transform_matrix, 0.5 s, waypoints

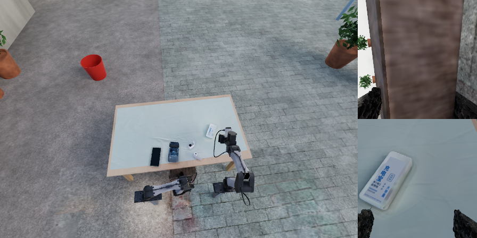R 374 -343 681, 78 -6 -62, -8 -100 0, 75. L 191 26 252, 90 -14 -40, -41 1 -91, 61. Camera -199 92 1910, 53 -5 -85, -10 -99 0
right matrix: 0.619 -0.079 0.782 0.374 -0.048 -0.997 -0.062 -0.343 0.784 0.001 -0.620 0.681; gripper: 0.075
left matrix: -0.136 -0.407 0.903 0.191 -0.990 0.011 -0.144 0.026 0.049 -0.913 -0.405 0.252; gripper: 0.061

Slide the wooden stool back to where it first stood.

right matrix: 0.620 -0.078 0.781 0.374 -0.048 -0.997 -0.062 -0.343 0.784 0.001 -0.621 0.681
left matrix: -0.135 -0.404 0.905 -0.007 -0.989 0.004 -0.145 0.020 0.055 -0.915 -0.400 0.254; gripper: 0.021
